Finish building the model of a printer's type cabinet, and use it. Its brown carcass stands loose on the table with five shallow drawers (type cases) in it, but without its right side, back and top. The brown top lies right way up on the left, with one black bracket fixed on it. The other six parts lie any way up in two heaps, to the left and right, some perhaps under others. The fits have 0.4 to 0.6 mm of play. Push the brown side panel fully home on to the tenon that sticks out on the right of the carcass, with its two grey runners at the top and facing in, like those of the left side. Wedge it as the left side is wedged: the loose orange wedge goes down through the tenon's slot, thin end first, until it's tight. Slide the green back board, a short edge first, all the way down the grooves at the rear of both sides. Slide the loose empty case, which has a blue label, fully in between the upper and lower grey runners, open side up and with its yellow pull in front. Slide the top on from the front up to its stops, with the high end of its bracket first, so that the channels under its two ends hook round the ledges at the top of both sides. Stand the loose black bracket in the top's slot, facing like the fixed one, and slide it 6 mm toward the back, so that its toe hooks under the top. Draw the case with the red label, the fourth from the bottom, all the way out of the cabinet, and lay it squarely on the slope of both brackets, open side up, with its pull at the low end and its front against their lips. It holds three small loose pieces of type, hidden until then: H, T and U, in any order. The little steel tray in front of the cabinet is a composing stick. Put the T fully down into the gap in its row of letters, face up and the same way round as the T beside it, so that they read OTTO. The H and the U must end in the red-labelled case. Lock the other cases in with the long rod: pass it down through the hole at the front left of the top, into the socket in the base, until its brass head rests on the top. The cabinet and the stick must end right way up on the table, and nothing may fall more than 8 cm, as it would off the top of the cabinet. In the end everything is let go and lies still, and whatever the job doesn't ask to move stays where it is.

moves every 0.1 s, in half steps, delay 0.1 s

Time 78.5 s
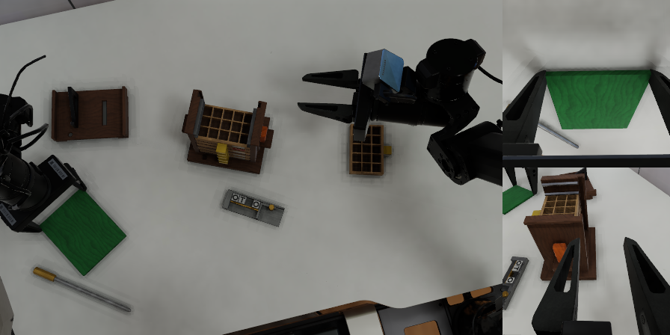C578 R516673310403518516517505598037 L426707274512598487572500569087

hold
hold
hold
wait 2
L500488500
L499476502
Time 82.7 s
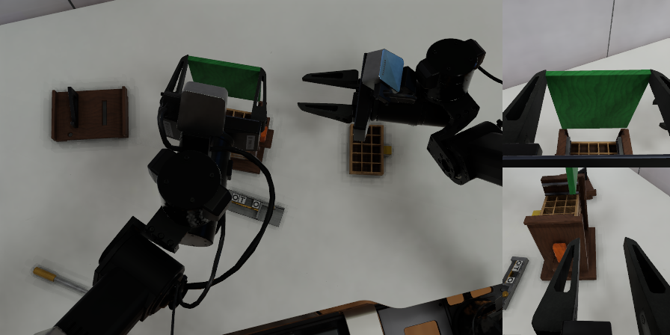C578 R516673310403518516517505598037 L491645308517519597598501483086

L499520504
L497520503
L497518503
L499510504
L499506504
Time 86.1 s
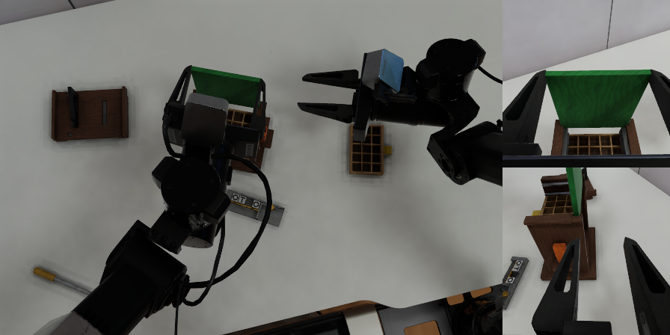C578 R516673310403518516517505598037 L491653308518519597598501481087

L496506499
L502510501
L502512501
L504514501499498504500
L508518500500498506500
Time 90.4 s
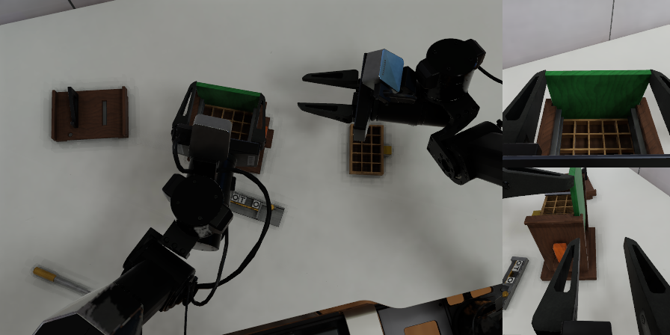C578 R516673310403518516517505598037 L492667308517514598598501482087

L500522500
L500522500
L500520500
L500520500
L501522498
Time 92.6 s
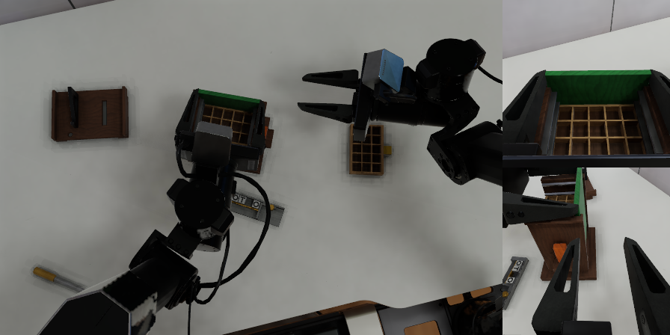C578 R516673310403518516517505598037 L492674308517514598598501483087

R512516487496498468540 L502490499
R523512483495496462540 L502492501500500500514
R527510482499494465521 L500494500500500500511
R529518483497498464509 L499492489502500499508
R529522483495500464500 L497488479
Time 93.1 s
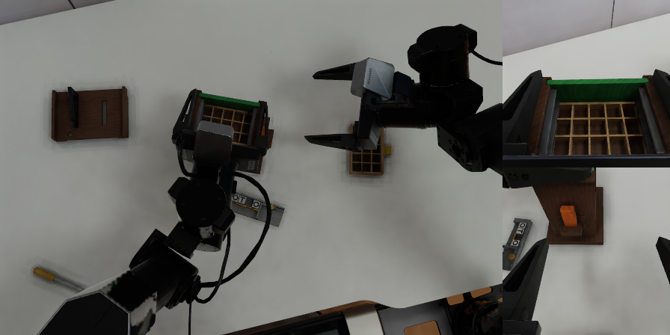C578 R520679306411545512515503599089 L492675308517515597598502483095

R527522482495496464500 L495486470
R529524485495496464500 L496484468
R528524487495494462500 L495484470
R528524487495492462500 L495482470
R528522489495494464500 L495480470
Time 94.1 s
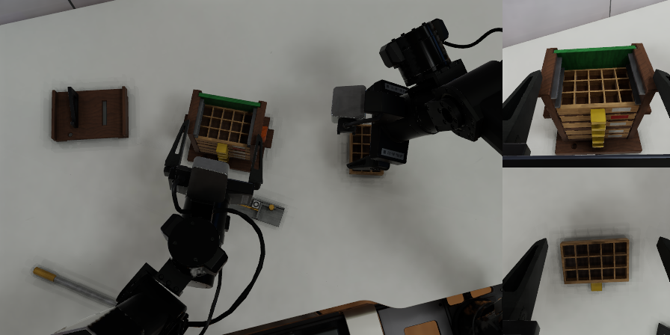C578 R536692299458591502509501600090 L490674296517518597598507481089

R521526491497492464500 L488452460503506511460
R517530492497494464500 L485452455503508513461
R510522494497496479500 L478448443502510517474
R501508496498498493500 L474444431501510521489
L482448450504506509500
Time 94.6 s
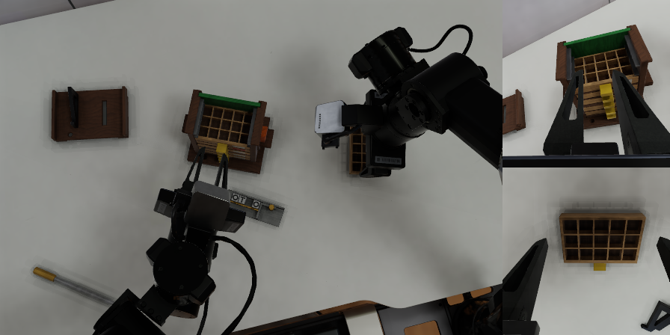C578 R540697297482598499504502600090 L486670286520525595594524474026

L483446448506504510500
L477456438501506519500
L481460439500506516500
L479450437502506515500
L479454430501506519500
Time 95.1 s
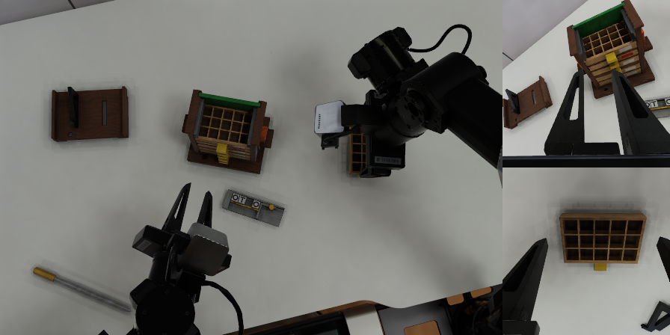C578 R540697297482598499503502600090 L482666273519532593586540469026

L483452438505506514500
L487452445506506510500
L488462449501504511500
L491468454502504509500
L493470463502504507500
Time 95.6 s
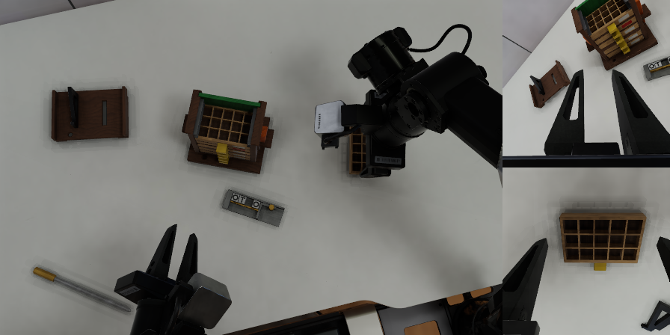C578 R541697297482598499504502600090 L478661260515537591577554465026

L493476471501504502500
L495476478501502502500
L495480480501500504500
L499482481501502504500
L498482483501502502500
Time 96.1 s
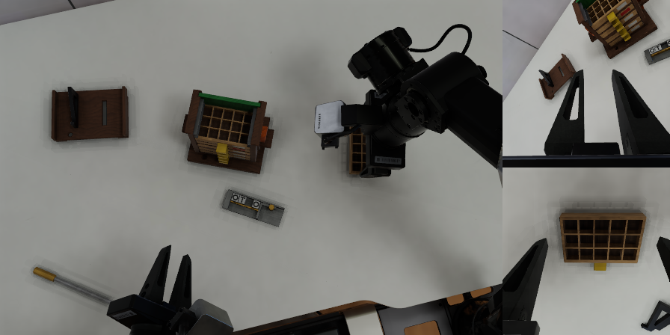C578 R541697297482598499504502600090 L477659255514540591571560463026

L498482483501502502500
L498482485501502502500
L499486489
L499486496
L499488498
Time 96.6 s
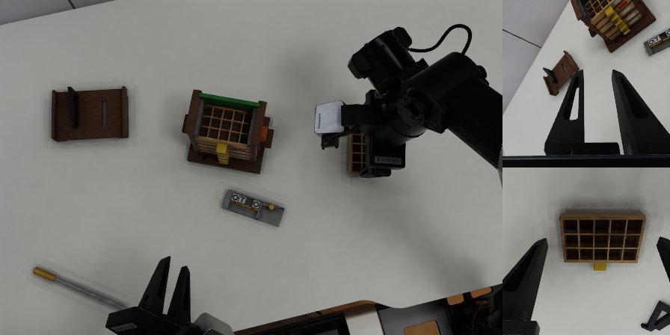C578 R541697297482598499504502600090 L477658252513541590567563462026

L498488499
L498490499
L498490499
L498492499
L498494499
L500496500
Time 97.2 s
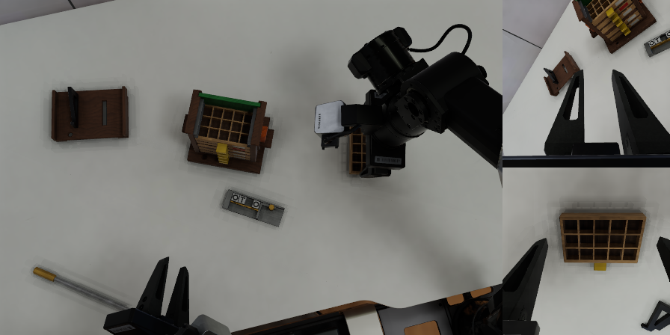C578 R541697297482598499504502600090 L477657251513540590568563462026

hold
hold
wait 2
R498516501
R496530501
R496534499
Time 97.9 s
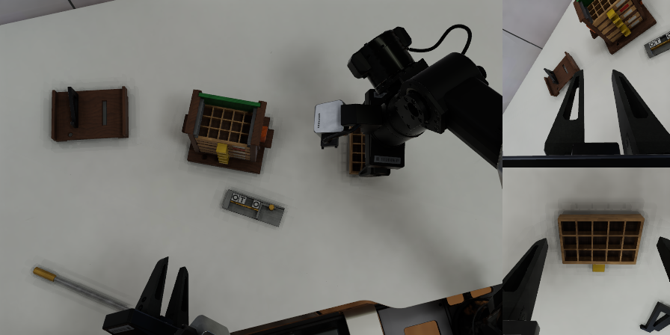C578 R540698298482598500504501600090 L477657251513540591568562462026

R499532498498502499500
R499526498
R499522498
R497520497
R497520497
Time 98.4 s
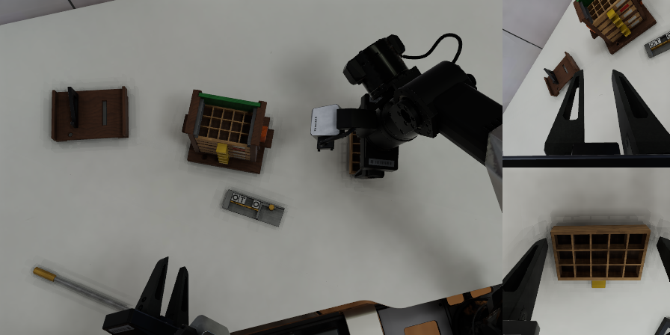C578 R540704298482598500505501600090 L477657251513540591568562462026

R497520497
R497518497
R499512498
R499508496
R501504498500500500460
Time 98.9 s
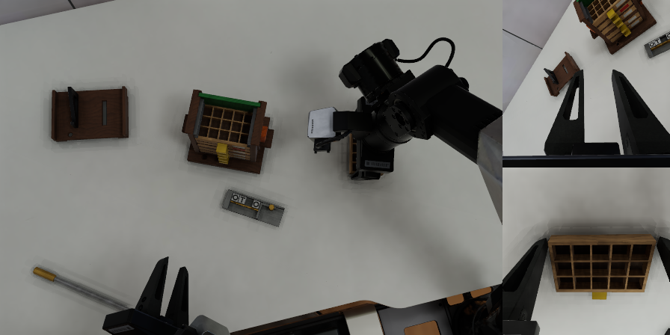C578 R539707298482598500505501600090 L477657251513540591568562462026

R501504498500500500460
R501504498501500498460
R501504498500500500460
R501504498500498500460
R501504498
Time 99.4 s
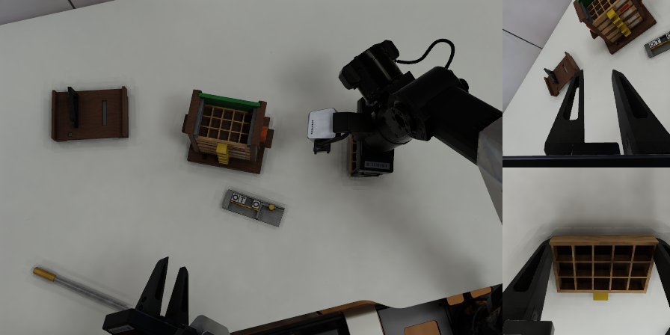C578 R539707298482598500505501600079 L477657251513540591568562462026

hold
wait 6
R498490499
R498476499
R498468499
R497464505
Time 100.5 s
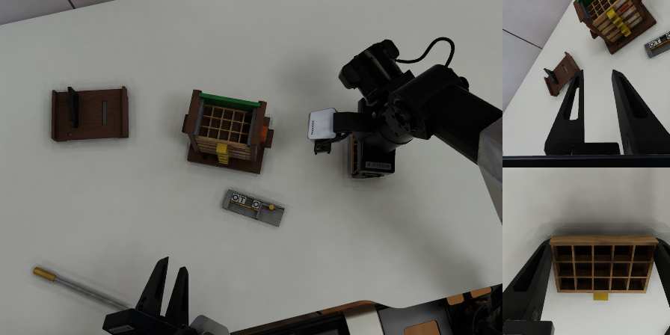C578 R539705297483599499505502600079 L477657251513540591568562462026

R486466498499510504490
R477468494496518507490
R464470487493524511490
R459468483489530512490
R455466482489530512490
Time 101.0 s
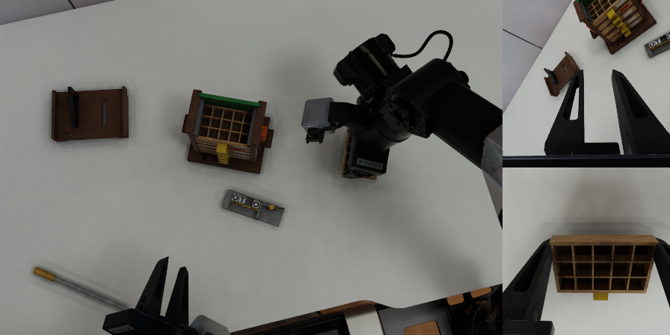C578 R535700295479598496520508598079 L477657251513540591568562462026

R455466484489530512490
R453466482487530511490
R456466480487532511490
R455468482489532512490
R456466480489530512490
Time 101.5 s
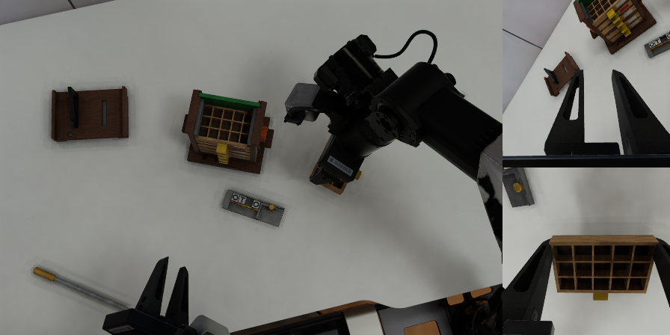C578 R525693291469595492548523585079 L477657251513540591568562462026

R451464481489530512490
R451460483491530512490
R451460483493530513490
R451460483492530514490
R451460481490530514490
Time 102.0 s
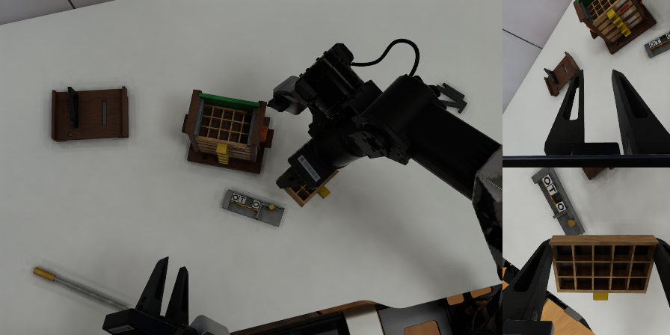C578 R514687286460591492569536563079 L477657251513540591568562462026

R454462480491530512490
R452462479490530514490
R451462481490530514490
R453462482489530512490
R453464482489530510490
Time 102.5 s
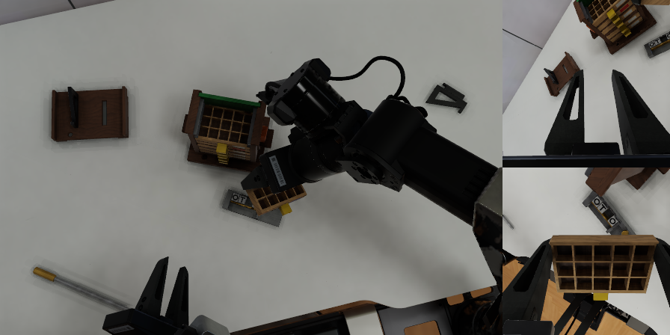C578 R503681281450587495580548535079 L477657251513540591568562462026

R451464481491532512490
R451462481491532512490
R454462480489532510490
R451460481491530510490
R452464479491530512490
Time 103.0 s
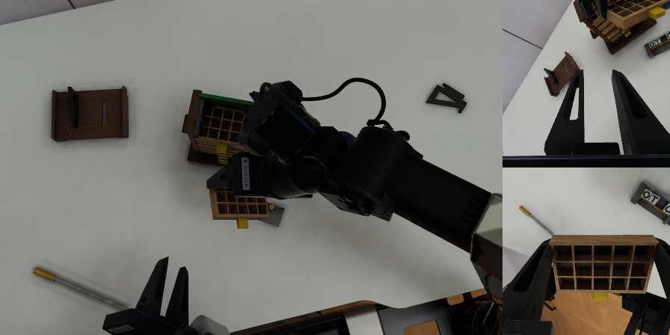C578 R492674277444583501583556503079 L477657251513540591568562462026

R457470481491526512490
R471476486494516509490
R477478492494514507490
R479480493494518507490
R482480491497516505490
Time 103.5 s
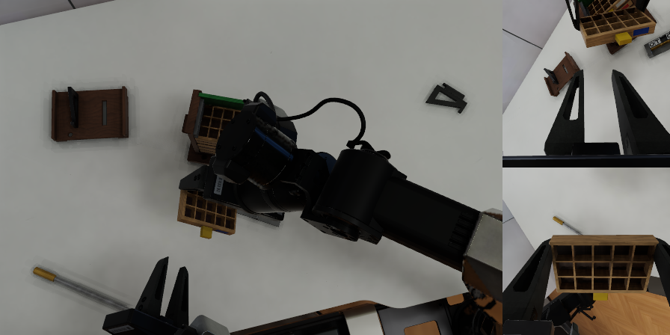C578 R485669274440580506578560481079 L477657251513540591568562462026

R482482491497510505490
R487484495497506505490
R490488497497512505490
R488486497494518507490
R486484492494518507490
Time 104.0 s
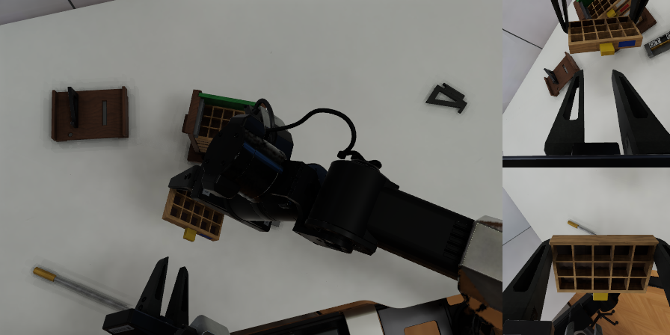C578 R481667273438578510572561468079 L477657251513540591568562462026

R489486493495512505490
R493486496499504504490
R498490499
R500492500
R500494500
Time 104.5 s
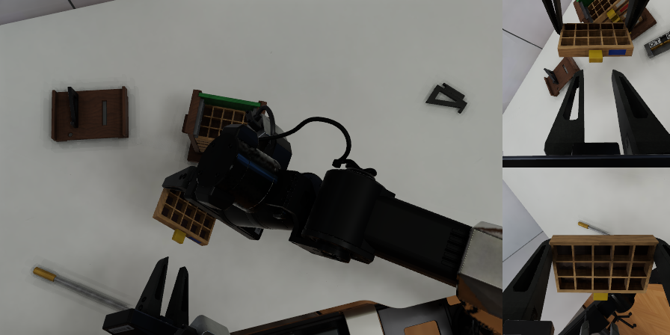C578 R480666272437577512569562461079 L477657251513540591568562462026

R500492500
R500494500
R500496500
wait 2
L501508513498500499500
L502516525496500499500
L500520531494498500500
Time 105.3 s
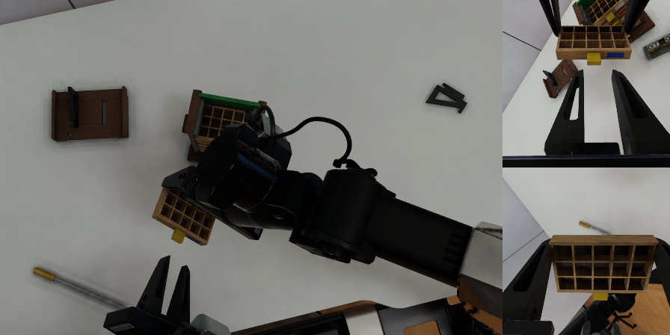C578 R480665272437577512568562462079 L477656253515540590569561462026

L498522524495498503500
L501518521
L500514516
L500514516497498503500
L500514515
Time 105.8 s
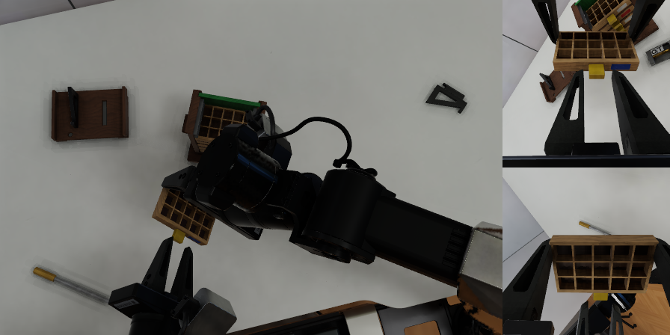C578 R480665272437577512568562462079 L478659258514542590570560461026

L502514515497500505500
L502512515
L501510511
L501506504
L499504502499500502474
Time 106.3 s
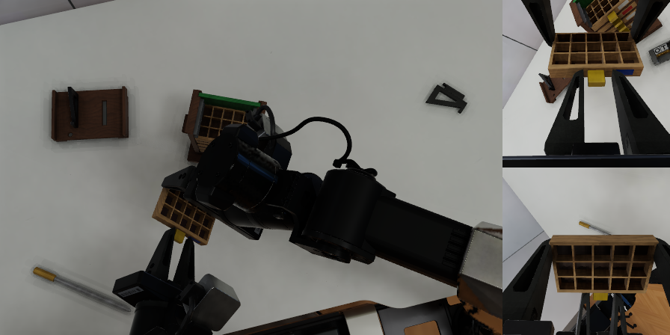C578 R480665272437577512568562462079 L478661260513543589568561461026

L499504502500500500474
L500504500500502500487
L502502501500502500487
L500502500500500500487
hold
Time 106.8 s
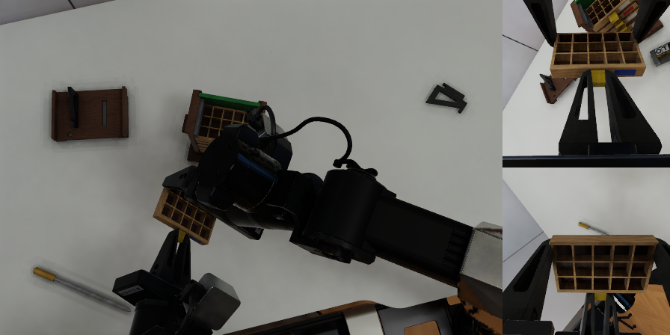C578 R480666272437577513569562462079 L478661261513543590568562461013

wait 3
R498498499499500502518
R498498499499500502519
R500498500500500500516
R504502499
R504504499
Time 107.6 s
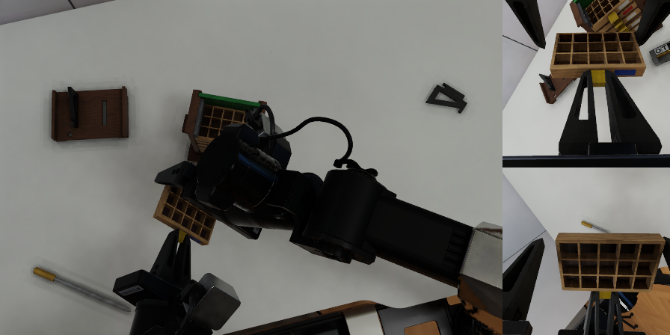C578 R479665272436576512568563462096 L478661260513543589568562461013

hold
hold
R521480497
R541458494
R534456496
R541474517507502506500 L504510507501498488490
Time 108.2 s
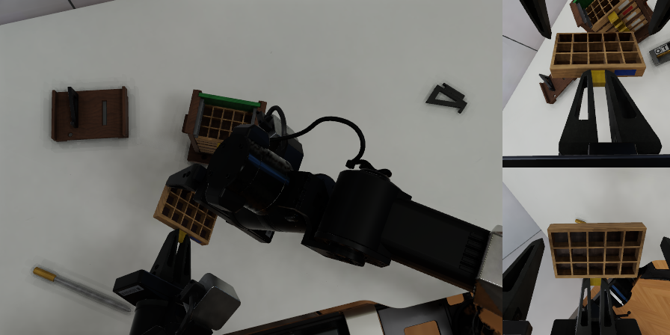C578 R484662271438578512569561461096 L478661260513543589568562461013

R554502532511500505500 L509520515503494474490
R554512532510502501500 L505524514501494480490
R553512534514504504500 L506528516499492481490
R553518543517502505500 L511526521500492475490
R557522542516504502500 L510528523499492479490
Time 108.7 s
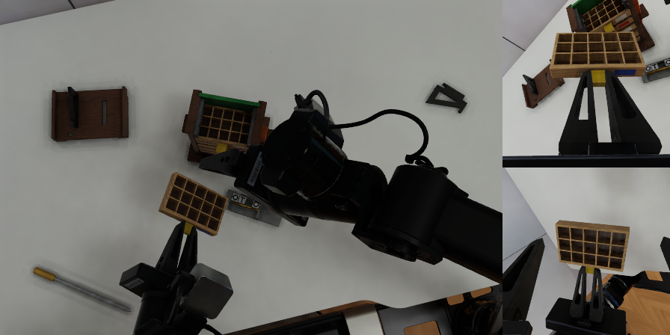C578 R494661277435573520566568468096 L480664264516538591581548466013

R557522544519506505500 L509532523499492479490
R556524546523506506500 L510534525503492474490
R550522538517506505500 L507532520503494480490
R530512520506504502500 L507538520501494480490
R511504507 L510538523504492470490
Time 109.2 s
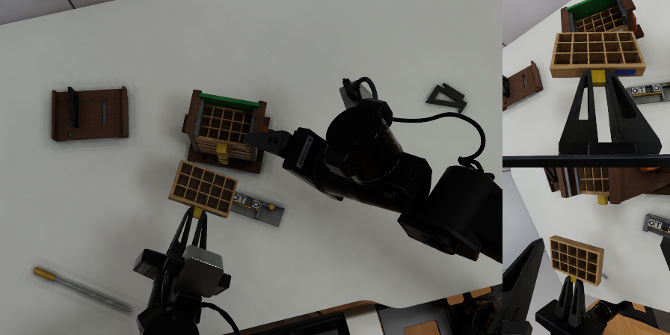C578 R505666287433567532563574477096 L482669269518531593591530472013

L513548520504490468490
L515556514503490472490
L511548507500492485490
L507542512498496493490
L507530514501498490490
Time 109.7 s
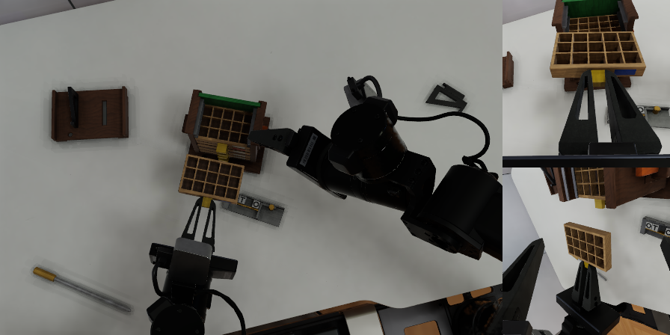C578 R506666287433567533563574477096 L485676273518522596598507480013

L506524516501498488490
L501526511
L501516511
L503506513
L504502516
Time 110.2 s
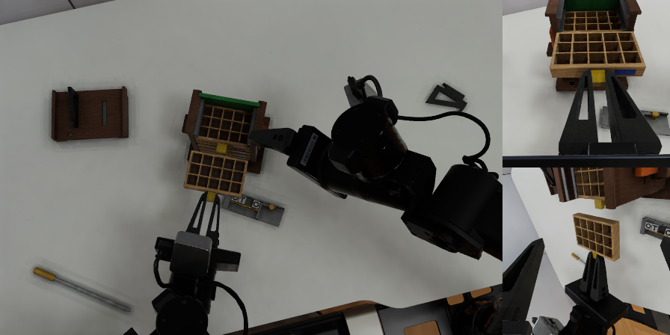C578 R506666287433567533563574477096 L486680275518520596598501481013

L504500517
L504500517
L501498511
L501498504
hold
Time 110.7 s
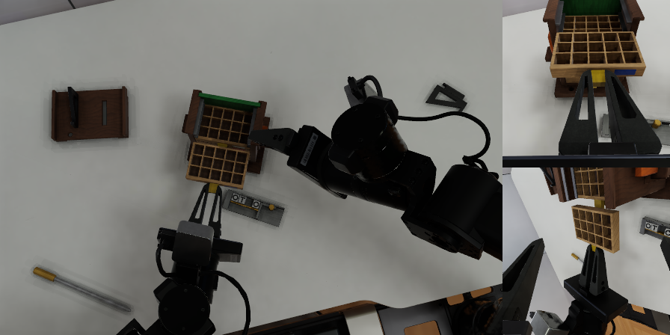C578 R506666287433567533563574477096 L486680278518520596598501481013

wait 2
L500498506500500500508
L502498509
L499498510
L500500508
L500502506
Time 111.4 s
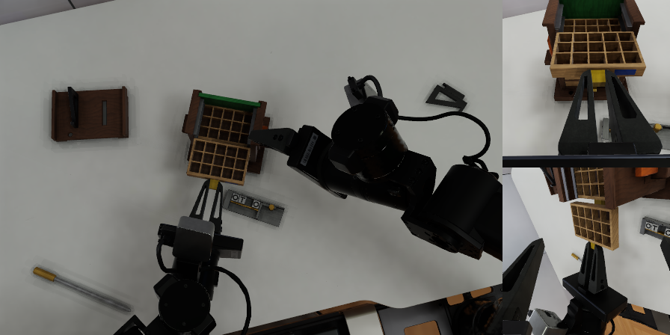C578 R506666287433567533563574477096 L487680280518520596598501481014

L501502504
L501500504
L501500504
L501498504
L501498504
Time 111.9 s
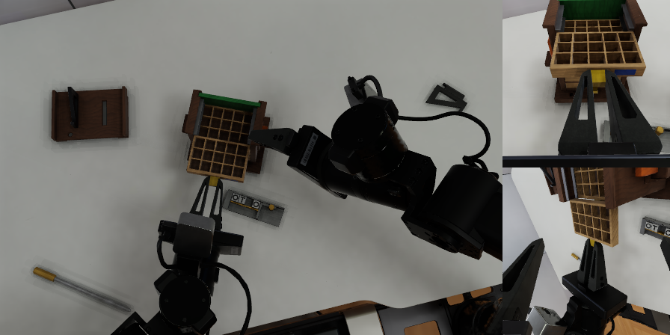C578 R506666287433567533563574477096 L487680281518521596598501481014

L502500507
L502500507
L502502509
L502502509
L503502511
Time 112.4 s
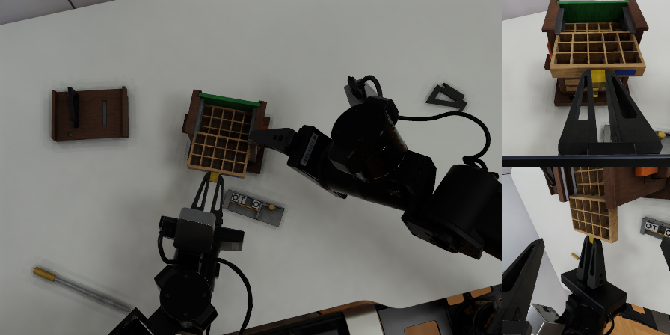C578 R506666287433567533563574477096 L487679282518520596598501481014

L504502516
L503502513
L503502511
L503500513
L503500513
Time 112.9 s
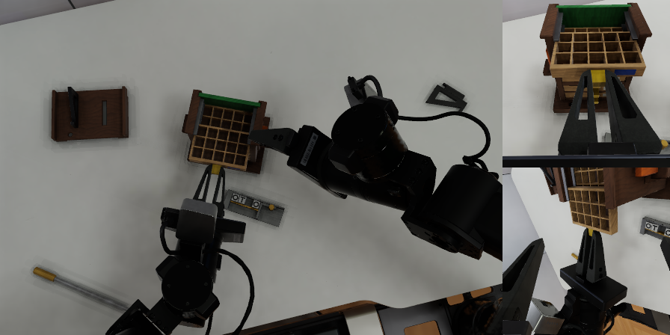C578 R506666287433567533563574477096 L487680285518520596598501481014

L502500515
L504502516
L503502513
L503502513
L504502516
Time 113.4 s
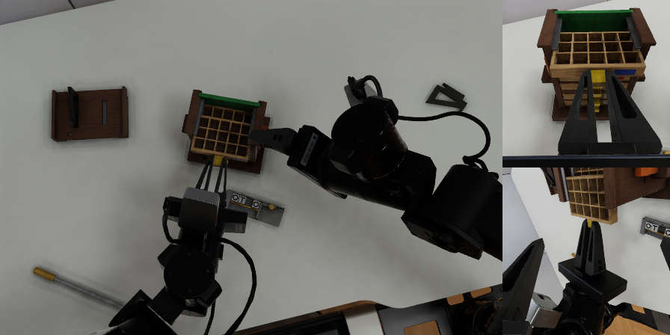C578 R506666287433567533563574477096 L488680288518520596598501481014

L504502516
L502502515
L502502515
L503500513
L503502511
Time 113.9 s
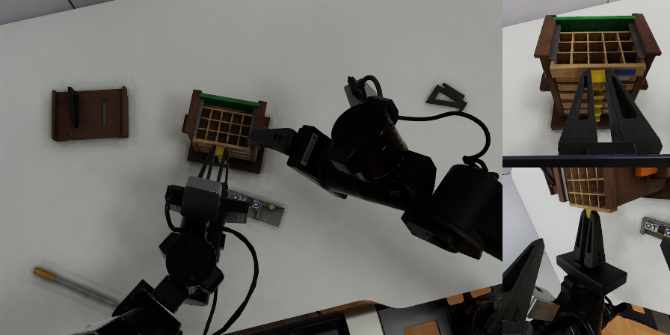C578 R506666287433567533563574477096 L489680291518521596598501481014

L502502509
L502502509
L502502507
L503500505
L501500504
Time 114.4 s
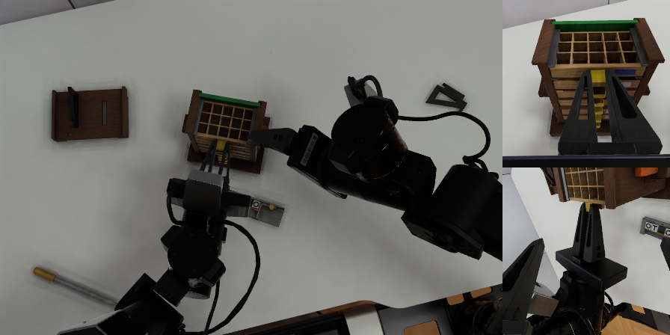C578 R506666287433567533563574477096 L489680293518520596598501482014

hold
hold
hold
hold
R509510506509510504500 L500498500500500500490
R517522515516518510500 L500494500
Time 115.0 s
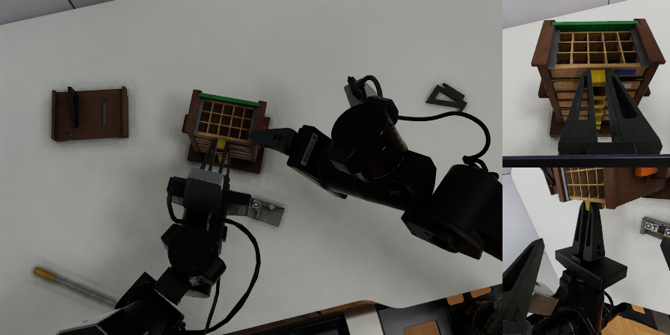C578 R506666288433565535562575478096 L489680294518520596598501481014

R526532513518522509500 L500494500500500500522
R526534513518522509500 L500496500502500501522
R515522504511512505500 L499494487502500501517
R507512498 L496496474
L494496467501498498500
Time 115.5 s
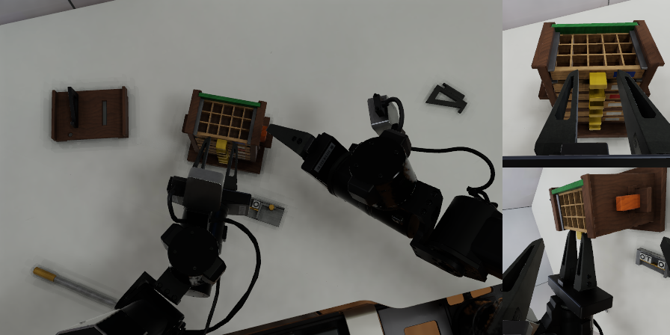C578 R511672291435556552554582479096 L489680293518521596598502481034

L496490466
L487490463
L477492461499498498500
L459498469494496498482
L449502474492496498482
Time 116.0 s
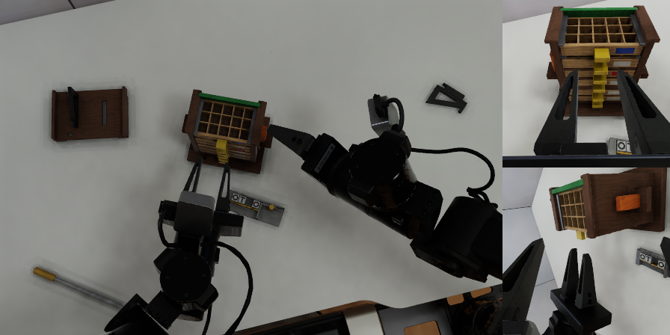C578 R511672291435555552554582479096 L486679286517522596598501482031

L432508484490494499489
L422512490490492499500
L439506495494492500500
L440508499494492500500
L435514502492492500500
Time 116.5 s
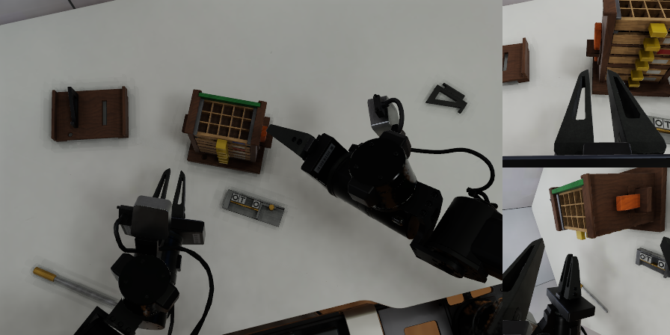C578 R511672291435555552554582480096 L472682284513529595599500486017

L429516504489490501500
L430516509489490501500
L426514514490490499500
L430512517491490502500
L429516519491488502500
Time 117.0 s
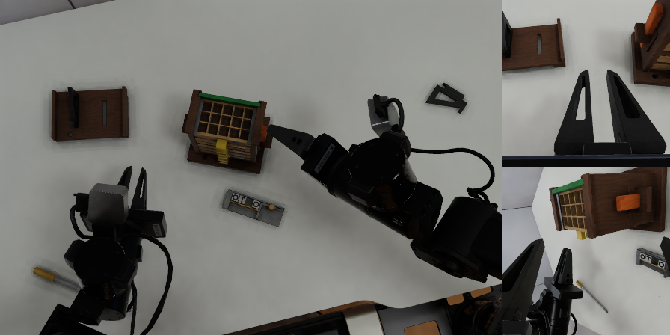C578 R511672291435555552554582480096 L457687286508538592600499492017

L429518521494488500500
L428524523491488502500
L432528524489490503500
L440526526489490501500
L446522523489490501500
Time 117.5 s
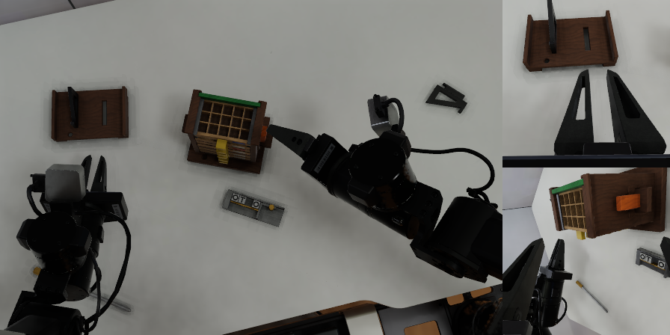C578 R511672291435555552554582480096 L441691291500544590600500500017

L461518517491492502500
L473516516496496501500
L481514516496498499500
L483516516
L488512515498496499500
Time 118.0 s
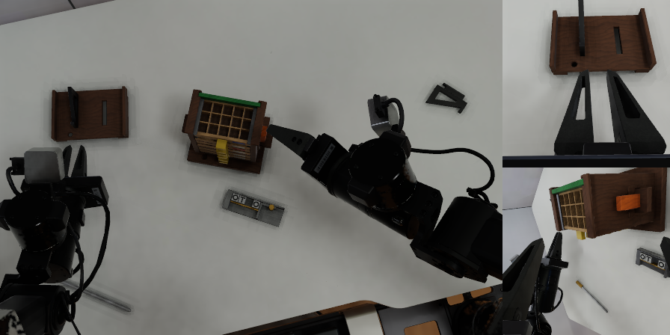C578 R511672291435555552554582480096 L434694295497548588600500504017

L489514512
L491512510
L489512510
L489510512498498499500
L492508506
